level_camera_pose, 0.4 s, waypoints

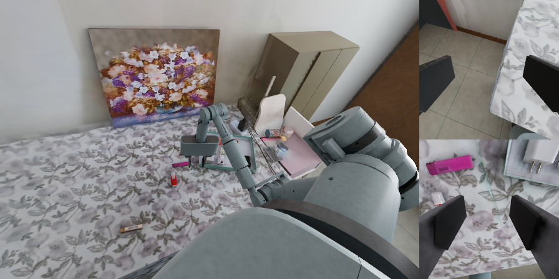R 54 776 542, 0 100 0, 99 0 13, 56. L -609 753 -37, -50 73 47, 68 0 73, 88. Base. Head -48 52. Camera 862, 11 74 67, 99 -15 0
R514694385500600500599500513056 L348688241450573547568500573088 B500500500 E500500

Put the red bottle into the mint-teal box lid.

R494700373501600500597499524057 L348688241450573547569500573088
